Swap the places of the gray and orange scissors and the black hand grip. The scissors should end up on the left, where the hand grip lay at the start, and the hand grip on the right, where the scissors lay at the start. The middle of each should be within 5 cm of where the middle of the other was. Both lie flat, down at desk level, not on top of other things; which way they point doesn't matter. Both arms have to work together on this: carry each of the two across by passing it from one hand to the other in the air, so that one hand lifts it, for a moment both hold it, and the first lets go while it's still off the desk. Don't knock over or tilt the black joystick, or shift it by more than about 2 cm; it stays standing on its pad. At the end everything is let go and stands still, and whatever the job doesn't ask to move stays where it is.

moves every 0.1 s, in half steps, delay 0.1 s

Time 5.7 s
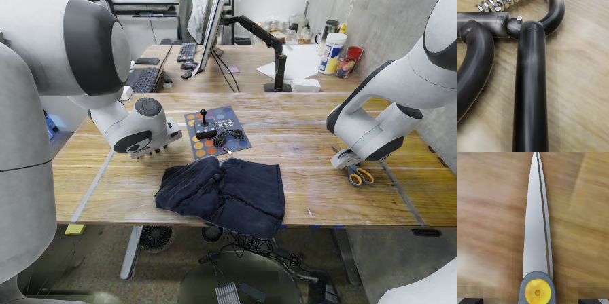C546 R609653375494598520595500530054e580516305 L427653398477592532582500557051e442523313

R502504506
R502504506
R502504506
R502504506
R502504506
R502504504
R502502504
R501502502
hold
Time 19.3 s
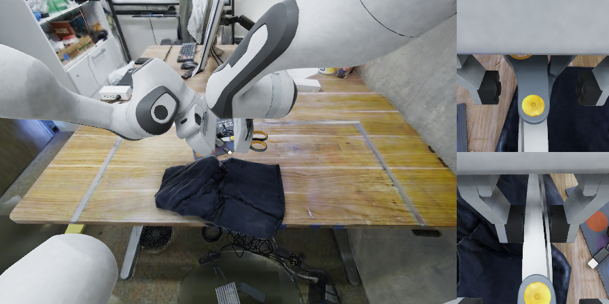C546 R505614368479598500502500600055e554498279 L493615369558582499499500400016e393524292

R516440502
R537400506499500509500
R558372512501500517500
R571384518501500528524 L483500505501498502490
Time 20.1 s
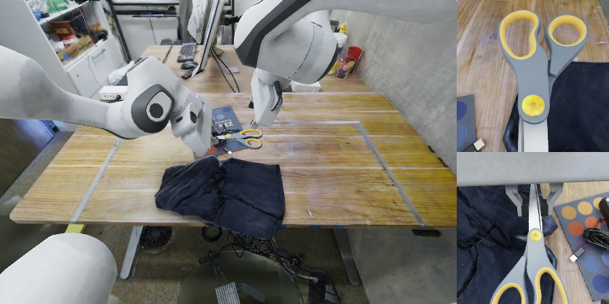C546 R518592371462593500502500600077e561492267 L486614372556583502503500400016e391524289

R514500503501498513500 L350512551500488500490
R503500501501498508500 L343514554499488498490
R499498503501498506500 L347514555498488496490
R499498503501500506500 L352514555498488494490
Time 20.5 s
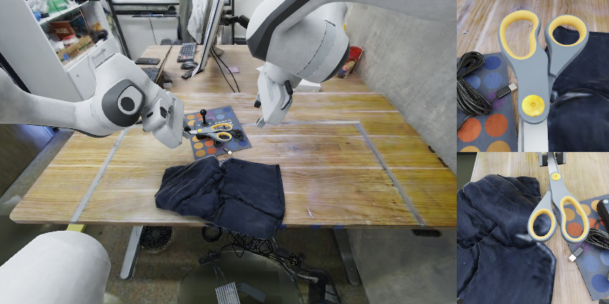C546 R519592371460592500502501600077e562492266 L463616380553585507511501401016e386524283

R499498503501500506500 L359512556497488493490
R499496503502500506500 L364512558498486490490
R499496503502500506500 L365514560497486488490
R500496504502500506500 L365516560498488486490
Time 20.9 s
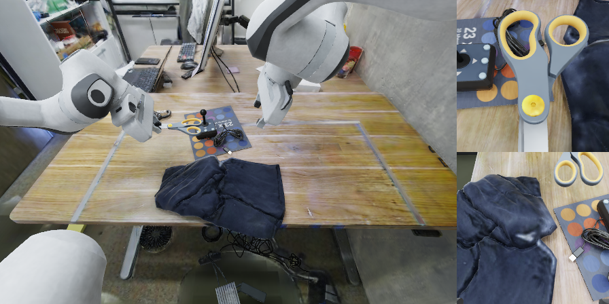C546 R519592371460592500502501600077e562492266 L435617389547587512521502402016e383525279

R499496503502500506500 L365520560498488486490
R499496503502500506500 L367538561498488486490
R499496503502500506500 L372556561499488483490
R499496503502500506500 L395596556499490483490
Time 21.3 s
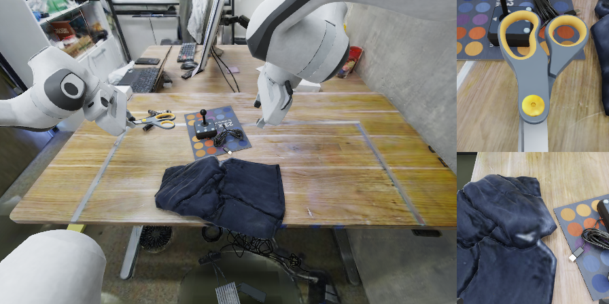C546 R519592371460592500502501600077e562492266 L414618396545588516529503404016e380529279

R499496503502500506500 L421628554499492483490
R500498504 L462644543499498483490
R502498504 L489648535499500483490
R503498503 L507628527503502486490
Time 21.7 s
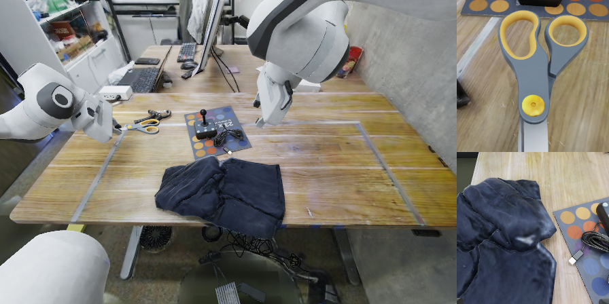C546 R519592371458591500501501600077e562492266 L398632401545588517534501406016e377538283

R503500503 L514608522503502488490
R503500503 L513584516503502492490
R503500503 L510570513504502494490
R503500503 L509558511504502494490
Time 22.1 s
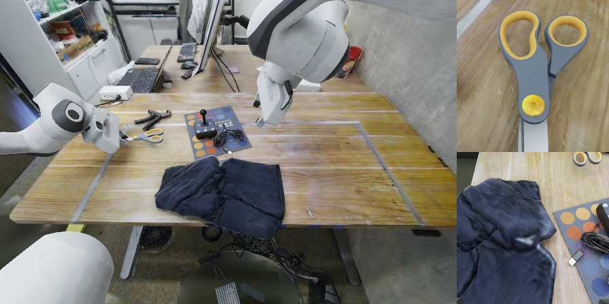C546 R519592371458591500501501600077e562492266 L398645402548586517534499406016e376547288

R505500502 L509552511503502497490
R503500503 L510544509503504497490
L510538509503504497490
L512534508505504496490
